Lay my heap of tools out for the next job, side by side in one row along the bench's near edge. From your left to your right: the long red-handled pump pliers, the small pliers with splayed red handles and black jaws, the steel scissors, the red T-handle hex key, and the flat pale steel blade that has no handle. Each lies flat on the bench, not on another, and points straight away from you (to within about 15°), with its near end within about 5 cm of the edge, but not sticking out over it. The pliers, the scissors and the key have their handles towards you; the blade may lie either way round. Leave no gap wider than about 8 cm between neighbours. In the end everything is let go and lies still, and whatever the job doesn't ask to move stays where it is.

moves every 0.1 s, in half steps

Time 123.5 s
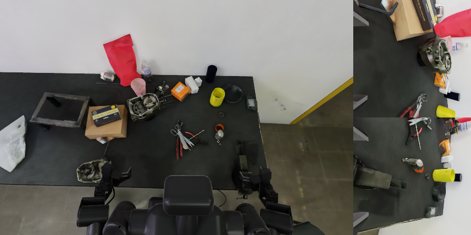C566 R593777300483560578597497523106e581745178 L424776305523558578596501471107e422740180

R487500510496500499460
R475500524491500496460
R452494544488496496460e570548574
R441494556485496494460e575570620
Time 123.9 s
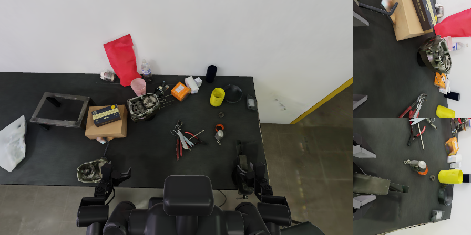C566 R587779305486569571598498521060e589751188 L424776305523558578596501471107e422740180

R429488572482494491472
R419476582483492492485
R455478564490496493500e618484653
R444490565476500489500e662420678
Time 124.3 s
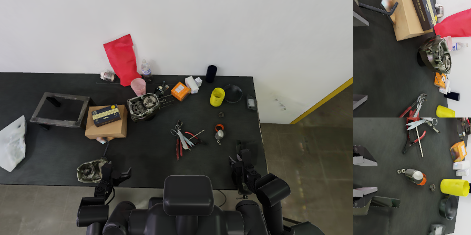C566 R574778316485574566597496526039e603758216 L424776305523558578596501471107e422740180

R420488585465498487500e672380738
R402498589450500483500e636370783
R406514587439506475500e573380801
R416528580436508465500e503404784
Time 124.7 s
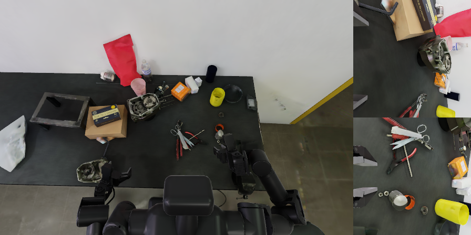C566 R553776328479582553595503532039e616749248 L424776305523558578596501471107e422740180

R413530577440506460500e462398763
R398526574447502463500e433392742
R384520569455498467500e406392714
R377516565464496471500e380402682
